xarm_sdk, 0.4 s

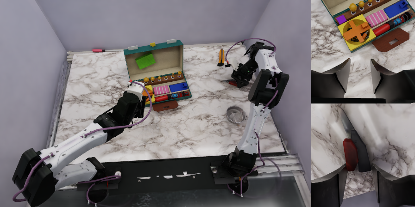R 461 -455 19, 12 24 -96, 90 -44 0, 51. L 278 110 149, 81 -29 -51, -34 -94 0, 42. Camera -127 40 890, 48 -1 -88, -5 -100 -2
right.set_servo_cartesian([461.0, -455.1, 19.4, -179.9, -15.8, 63.6])
right.set_gripper_position(483)
left.set_servo_cartesian([278.5, 110.4, 149.0, -179.5, -59.2, -20.2])
left.set_gripper_position(398)

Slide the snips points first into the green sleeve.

right.set_servo_cartesian([483.2, -422.9, 61.4, -192.7, -17.2, 67.1])
right.set_gripper_position(95)
left.set_servo_cartesian([278.5, 110.3, 149.0, -179.5, -59.2, -20.3])
left.set_gripper_position(396)
